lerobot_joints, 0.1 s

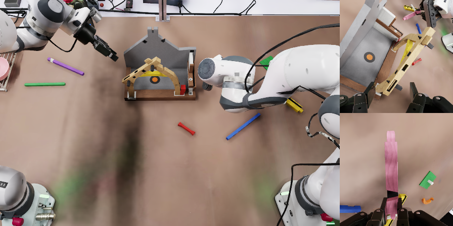R joints 57 12 -18 -132 -46 126 5, 458 -324 134, 33 -55 -77, 83 -22 51, 18. L joints -12 16 -5 -110 -51 113 71, 524 202 247, -24 -70 -67, -79 -26 55, 59. Camera -188 0 1147, 45 -2 -89, -1 -100 1
{"right_j1.pos": 57.4, "right_j2.pos": 12.1, "right_j3.pos": -18.4, "right_j4.pos": -131.6, "right_j5.pos": -45.6, "right_j6.pos": 125.9, "right_j7.pos": 4.6, "right_grip.pos": 21, "left_j1.pos": -11.9, "left_j2.pos": 16.0, "left_j3.pos": -4.7, "left_j4.pos": -110.1, "left_j5.pos": -51.5, "left_j6.pos": 112.5, "left_j7.pos": 71.1, "left_grip.pos": 68}

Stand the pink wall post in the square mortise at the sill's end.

{"right_j1.pos": 61.8, "right_j2.pos": 14.0, "right_j3.pos": -16.6, "right_j4.pos": -128.9, "right_j5.pos": -52.5, "right_j6.pos": 119.0, "right_j7.pos": 6.9, "right_grip.pos": 0, "left_j1.pos": -11.5, "left_j2.pos": 22.8, "left_j3.pos": -6.2, "left_j4.pos": -105.0, "left_j5.pos": -53.5, "left_j6.pos": 110.8, "left_j7.pos": 77.3, "left_grip.pos": 68}
